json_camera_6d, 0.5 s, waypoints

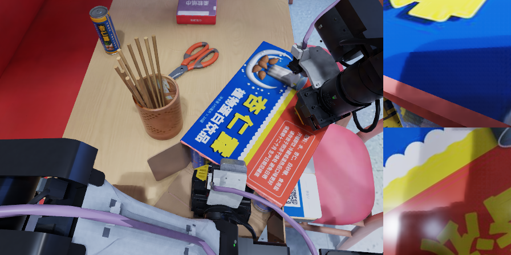R 216 -28 503, -9 22 97, 91 -37 17, 0. L 60 89 529, 12 -66 74, 99 11 -6, 56. Camera 581, -5 -51 -86
{"right": {"position": [0.216, -0.028, 0.503], "rotation": [-0.401, -0.902, 0.162, 0.911, -0.375, 0.171], "gripper": 0.000}, "left": {"position": [0.060, 0.089, 0.529], "rotation": [0.042, -0.745, -0.665, 0.992, 0.113, -0.064], "gripper": 0.056}}

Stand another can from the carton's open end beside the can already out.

{"right": {"position": [0.216, -0.027, 0.503], "rotation": [-0.401, -0.901, 0.163, 0.911, -0.375, 0.172], "gripper": 0.000}, "left": {"position": [0.066, 0.074, 0.532], "rotation": [0.010, -0.753, -0.658, 0.990, 0.100, -0.101], "gripper": 0.055}}
